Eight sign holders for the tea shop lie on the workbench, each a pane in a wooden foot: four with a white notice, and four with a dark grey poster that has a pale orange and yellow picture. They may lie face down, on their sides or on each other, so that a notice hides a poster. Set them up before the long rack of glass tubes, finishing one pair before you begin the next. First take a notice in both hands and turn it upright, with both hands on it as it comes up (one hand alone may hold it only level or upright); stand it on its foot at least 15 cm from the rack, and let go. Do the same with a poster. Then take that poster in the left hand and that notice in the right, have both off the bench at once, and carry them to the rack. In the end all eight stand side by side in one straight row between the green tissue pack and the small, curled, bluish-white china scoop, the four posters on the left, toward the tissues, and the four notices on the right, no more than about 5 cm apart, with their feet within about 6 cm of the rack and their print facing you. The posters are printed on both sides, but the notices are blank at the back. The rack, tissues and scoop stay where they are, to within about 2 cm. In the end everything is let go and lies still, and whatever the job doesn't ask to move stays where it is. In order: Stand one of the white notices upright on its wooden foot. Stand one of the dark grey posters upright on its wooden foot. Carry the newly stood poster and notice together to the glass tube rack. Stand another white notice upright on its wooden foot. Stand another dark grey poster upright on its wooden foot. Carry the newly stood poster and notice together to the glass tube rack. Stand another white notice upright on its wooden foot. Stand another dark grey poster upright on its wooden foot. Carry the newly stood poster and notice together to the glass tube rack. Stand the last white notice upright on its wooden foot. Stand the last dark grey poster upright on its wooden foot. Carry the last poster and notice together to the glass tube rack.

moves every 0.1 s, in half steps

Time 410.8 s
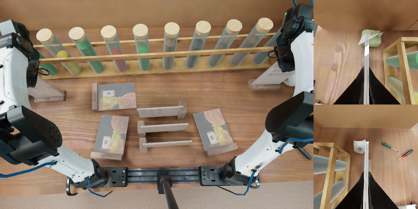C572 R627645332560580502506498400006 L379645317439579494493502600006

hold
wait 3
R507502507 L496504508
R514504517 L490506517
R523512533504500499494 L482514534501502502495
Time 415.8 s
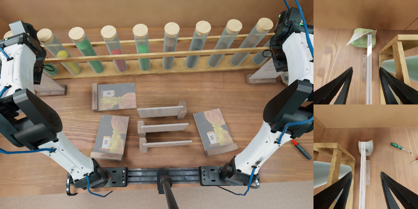C572 R631654341563578506506503400067 L376654327436577496493500600059

R424416484536488502509 L578416505529522497500
R427428475534478501500 L571426497524538496500
R438458463522474500500 L561452490510550493500
R445478462512472499500 L564472488499560491500
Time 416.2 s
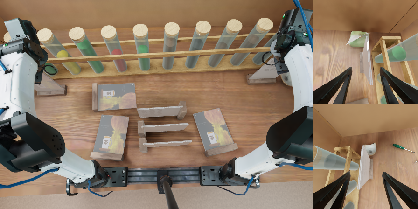C572 R624641337566571525513522403071 L383643325435574513506487599060

R444488468509468499500 L568476492495566493500
R444486468509468499500 L570474493495568493500
R444482468508466497500 L571470495497570495500
R445478470509466496500 L571470497498570494500
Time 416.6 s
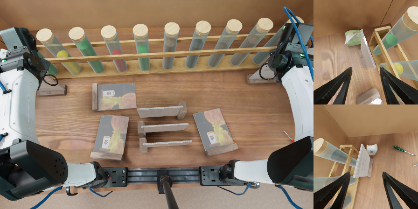C572 R619637330566565537524527407071 L390639321440575529532489594060

R445482470509466496500 L574474498499572496500
R445484470509466496500 L575478497499572496500
R445486472508466494500 L579482495499572498500
R443486474508466494500 L580482496501572497500
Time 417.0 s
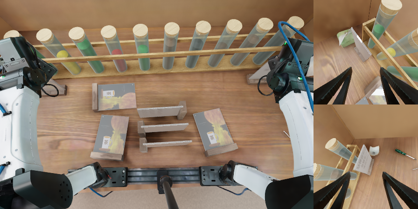C572 R614633323566558549536533413071 L398636318450575543557491582060

R443486474508466494500 L583486497501572497500
R445486472510466493500 L585488497502572499500
R444486475510464493500 L588492498502572499500
R444490475509464492500 L590492497502574499500
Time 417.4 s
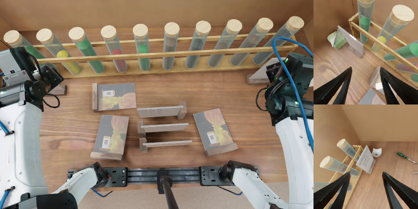C572 R610628316564549560547537420071 L407635315462575554577494563060

R441492477508464490500 L595494498502574499500
R439494479508464490500 L599496495502574499500
R439494481508464490500 L602500493502574499500
R440496483508464490500 L605502491502574499500
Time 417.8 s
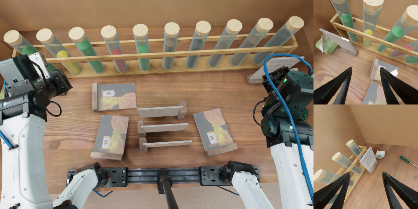C572 R604624310560539570559538429071 L416635314477575562592496539060

R437498485507464488500 L609504489502574499500
R435500486507464488500 L607504487502574499500
R432502489505464487500 L607504487502574496500
R432504489505466487500 L608506484502574496500
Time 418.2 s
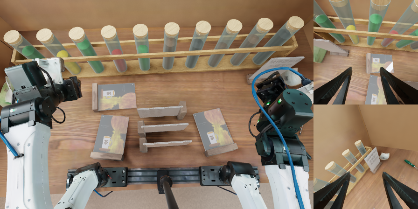C572 R597622306554529579570537439071 L428637311494577564599499511060

R429506493505466487500 L610506483502574496500
R432508493504468485500 L611506482503574498500
R432512496503470483500 L611506482503574498500
R430516497503470483500 L609508479502572496500
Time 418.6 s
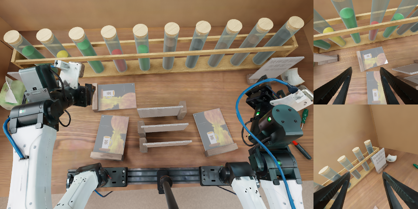C572 R588621303544520588580535452071 L440640309511578561598501481060

R425520500500472483500 L608508477502572496500
R423526504500472483500 L608508477504570495500
R421534513498474482500 L610510476503570493500
R424538516496476483500 L607514473500570493500
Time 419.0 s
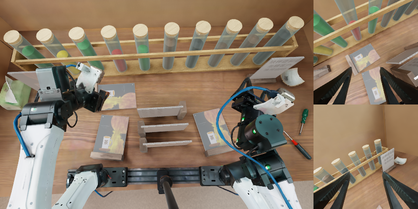C572 R576622304534513593588530464071 L453642307526579555588503453060

R424544520494478485500 L607516473498570494500
R425548525493480486500 L606516471498568494500
R425552525493480486500 L605514469498568494500
R424550523493480486500 L602512469497568492500
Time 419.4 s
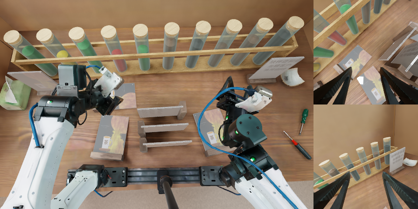C572 R566627308526510596592526472071 L466647304538582543571504430060

R426550519491480487500 L602512469499568491500
R429546517492480488500 L602504472500566490500
R440540515494482492500 L603498473500566490500
R447536512494484492500 L604496475499566488500
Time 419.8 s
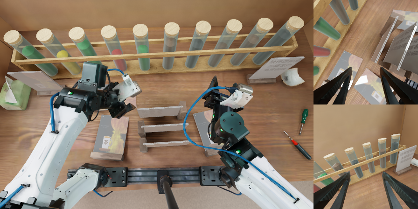C572 R557632311521510597595522477071 L478653301545585526547502412060

R458532507493486493500 L603492478501566487500
R465524502494486495500 L600492475503564486500
R473520499495488496500 L576484480503548486500
R476516500496488498500 L568486482501538484500
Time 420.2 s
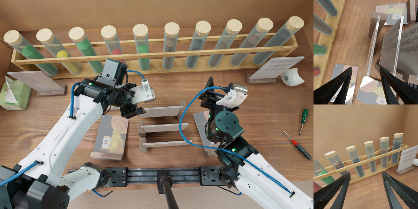C572 R555633312520510597595520478071 L488656299548587513524501403060

R476518500496488498500 L563488486500532483500
R477518499496488498500 L565492485500530483500
R477518499495488496500 L561490490500528483500
R480514499496490498500 L554484490500524483500
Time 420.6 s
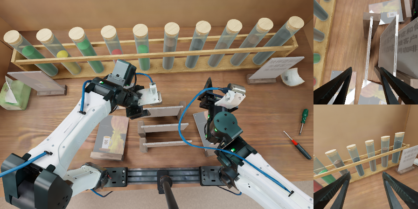C572 R554634312519511598596519479071 L493659297548587507515499401060

R484508501497490499500 L549484493502520482500
R488506501497494499500 L545484496502516482500
R494502502 L543486492499512481500
L541490489498512482500
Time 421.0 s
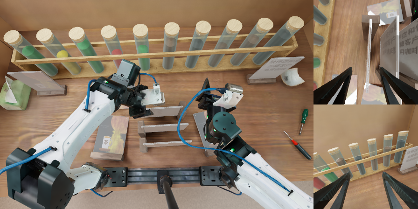C572 R552635312516512598597518482071 L496660298549587507511502401060

L540494487496510483500
L536494485494510485500
L531494481493508486500
L526492482493508486500
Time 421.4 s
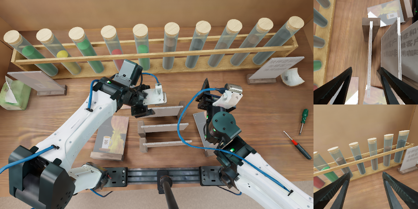C572 R552635312516512598597518482071 L497661299550586508510503401060

L525492480493508486500
L525492480493508486500
R500496500 L525492480493508486500
R500496500 L522492483493506486500
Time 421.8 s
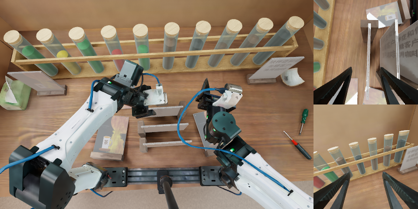C572 R552636312516513598597518482071 L499660298552585506509502400060

R500496500 L517492486495506489500
R500496500 L513494491496504491500
R500496500 L508496494498502494500
R500496500
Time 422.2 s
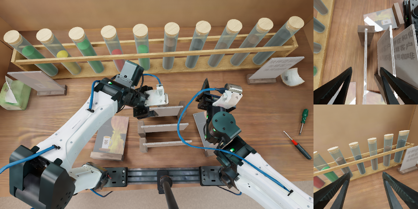C572 R552636312516513598597518482071 L501660297556583503507499400060

R500496500
R500496500
R503496501
R496494498504496499500 L502502503
R491492494505490497500 L505506504
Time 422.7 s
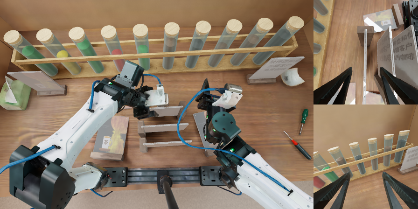C572 R552635312515512598597518483071 L501660297557582504507499400060

R475490485510478490500 L518520505499500503500
R461490476514466485500 L528534505
R455502473511462480500 L534552503495500503500
R453508474509462477500 L533562502495498506500
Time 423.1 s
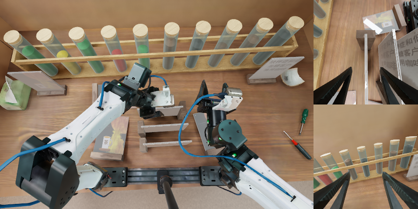C572 R548631309503503600599516496071 L507664297558581503505500400060

R458510478508466480500 L524556500495496506500
R465510480506472484500 L517546500496496508500
R468514481504474485500 L507532503498494508500
R470512482505476487500 L502524506500496507500
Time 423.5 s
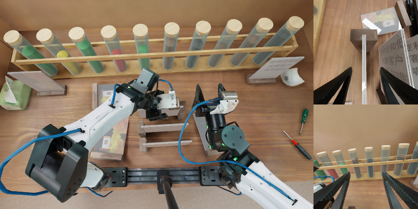C572 R543630307491499600599511509071 L512670297558582501505498400060

R469512480505478487500 L496516505502496506500
R466512479505478487500 L493514507502496506500
R465514478507478488500 L492510506502496506500
R466514475505480489500 L493510507502498506500
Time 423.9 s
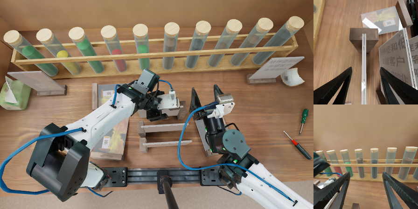C572 R539629304482496598598507518071 L512671297557582501505497400060

R462516473504480488500 L493508507502498506460
R461514471505480489500 L495508506502498506460
R462516470505484489500 L495506506503498505461
R464516469505486489500 L496504505502498503479
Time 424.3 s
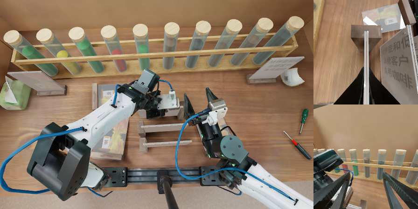C572 R531628300471493595596504529071 L511672297556583502506498400006

R465520470503490491500 L498502501501500502495
R471522472502494492500 L498502501498500501495
R472526473499498491500 L498502501498500501495
R475528474499500491500
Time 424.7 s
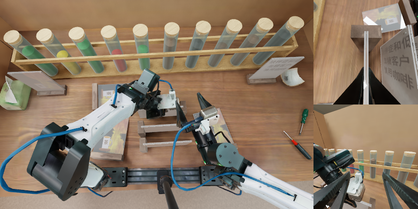C572 R524627294464491593593502536071 L511672297556583502506498400006

R477526477499502491500 L498498501
R478526479500504493500 L498496501
R478524479500504493500 L499482506
R476524480499504491500 L500470510
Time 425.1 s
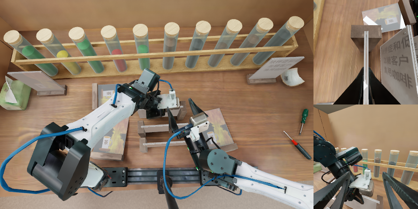C572 R517629290462492592593501538071 L511672297555584501506497400006

R480520485500504493500 L501442519
R483512490 L503416529505500497495
R488508496 L509410535509500492495
R488502501501502497500 L505400550515486487495
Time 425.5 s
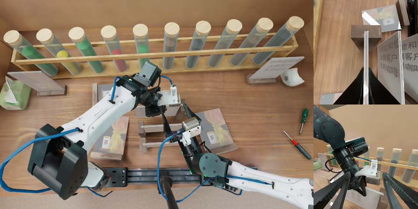C572 R514632288463493593593499537071 L510665298551586499508494400006

R487494506 L493400553514472488495
R487490506 L490410546510472490495
R490490510 L486394551511464488495
R493490512 L484382555513460487495
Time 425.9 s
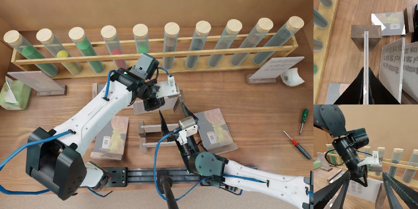C572 R512632289463494593593498537071 L507659304548587506522495403006

R495490511 L487392548513464487495
R497490509 L487392545515460487495
R498490511 L485396542514454488495
R497490509 L483396543512448489495
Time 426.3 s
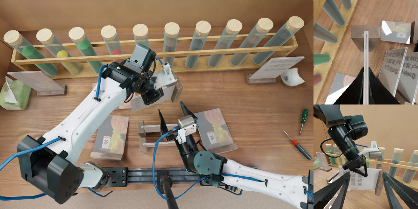C572 R511632290464494593593498536071 L505650309545587517541497409006

R497490507 L483394543514444488495
R497492507 L486400539514442488495
R499492506 L485404535515440490495
R499492506 L486408529515440490495
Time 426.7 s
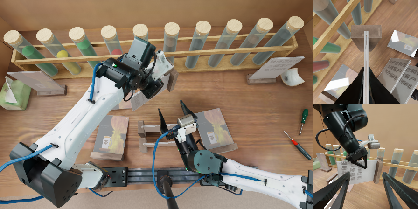C572 R511632290464493593593498536071 L502644315537588530565499424006

R498492504 L491410526515442490495
R498494501 L490412524515440490495
L491412526518440490495
L491416526518438490495
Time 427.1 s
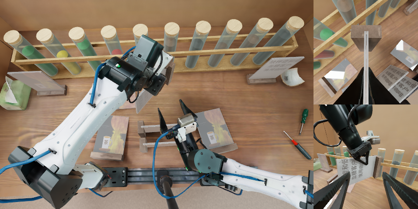C572 R511631291463493592593499537071 L501639316527588540583500444006

L489422527516438491495
L489428527516438491495
L490438528514438493495
L489444527514436493495
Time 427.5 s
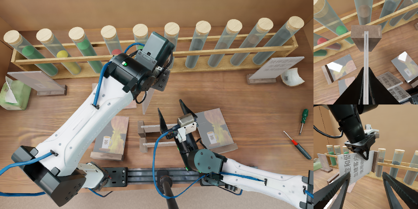C572 R511631291463493592593499537071 L501634318514587547595502468006

L488442528515436494495
L488438528517436493495
L488438528520436494495
L488440528520438494495
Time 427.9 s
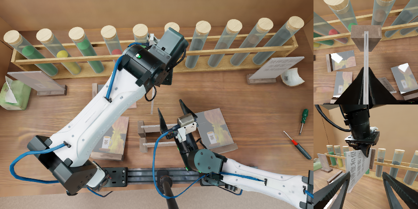C572 R511631291463493592593499537071 L500631319498588548600505496006

L486442526520438494495
L488446525520452494495
L488446525522452493495
L487446523520452494495
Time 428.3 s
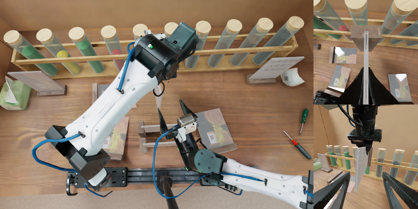C572 R511631290463493592593499537071 L499628321485587547598506519006

L489450520520462494495
L492456520521468495495
L490458514518474498495
L492460513518480498495
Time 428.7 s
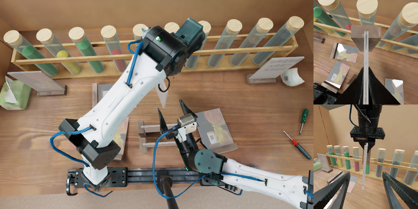C572 R511631290463492592593499537071 L499626322479586546594505533006

L492464513518486498495
L490464510516492499495
L490464510514494500495
L491466508514496500495
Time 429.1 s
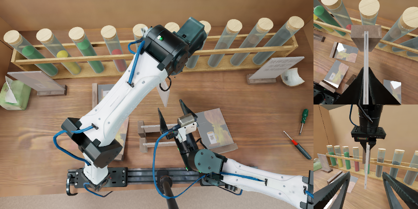C572 R511631290463492592593499537071 L499626323478586547593504536006

L491466508514496500495
L492472506512498499495
L493476505509498499495
L496480501506500498495
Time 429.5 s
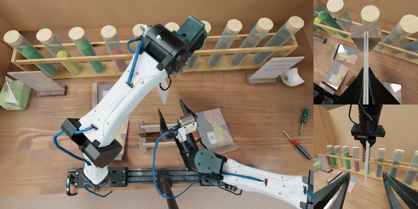C572 R511631290463492592593499537071 L499624324476583550593504537006

L497484499
L497490499
L498490497
L498490497
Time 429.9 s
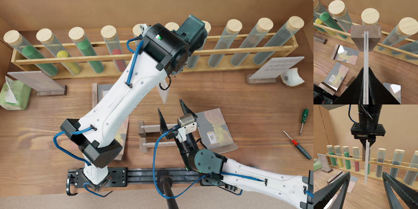C572 R511631290463492592593499537071 L498623324476583551593503538006

L499492498
hold
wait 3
R498500504
R497500509
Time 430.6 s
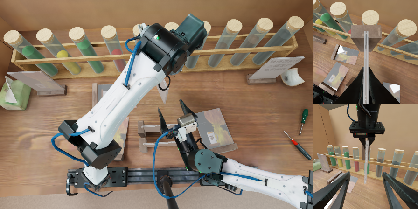C572 R511631291463492593593499537071 L498622324477583551593503538006

R489500527501500502500
R478498542501498502500
R468502549498494501500
R466502543499492503500
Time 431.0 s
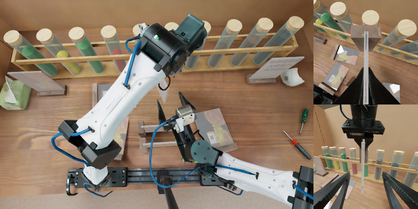C572 R510630298466491594594499534071 L498622324477583551593503538006

R468500534499490506500
R472504526498490504500
R476504521498492504500
R478504517498494504500
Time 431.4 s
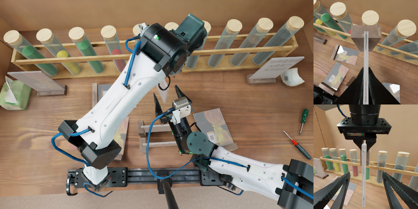C572 R507630303464490593593500536071 L498622324477583551593502537006

R481506518498494504500
R482506517498494504500
R484506516498496504500
R483506514497496502500
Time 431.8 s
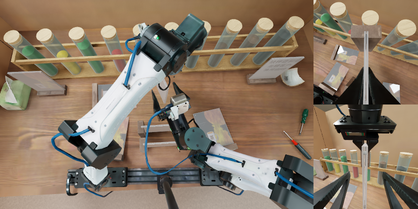C572 R506629305464490593593501537071 L498622324477583551593502537006

R486506515
R488506511
R487510506
R489512502496496501460
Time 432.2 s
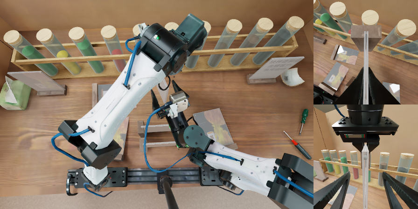C572 R505628306464489592593502537061 L498622324477583551593502537006

R491514504496496501460
R491514504496496501460
R492514503496496501468
R494508502497498499479
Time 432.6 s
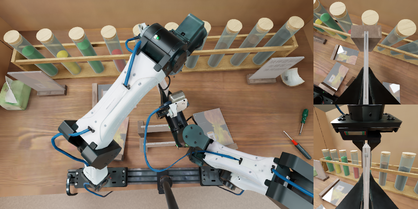C572 R505629307463490592593503538006 L498622324477583551593502537006

R496506501498498501495
R496504501498498501495
R496504501498498501495
R497504499
R497504499
R497504499
R497504499
R499504498
R500504500
R500504500
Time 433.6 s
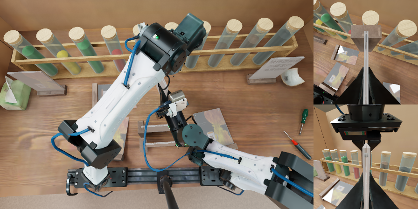C572 R504629307462490592592503538006 L498622324477583551593503537006

R500504500
R499504498
R499504498
R500504500
R500504500
hold
R505508497495498496495 L507508495497498495495
R510512493493498493495 L510516493493496493495
